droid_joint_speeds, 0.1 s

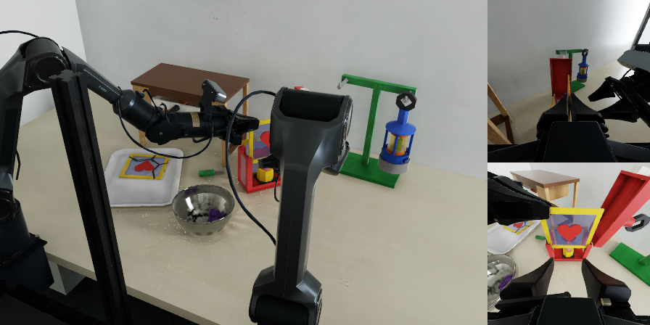R joints 10 101 -49 -77 -35 52, 407 -130 135, 58 62 -53, 73 -69 -1, 49. L joints -37 112 -59 8 -38 -6, 424 -44 193, 74 -65 -17, -66 -75 0, 4. Camera -442 -448 706, 75 37 -54, 44 -90 0

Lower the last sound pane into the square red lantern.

[0.00, 0.00, 0.00, 0.00, 0.00, 0.00, 0.50, 0.01, 0.22, 0.05, -0.02, -0.28, 0.04, 1.00]
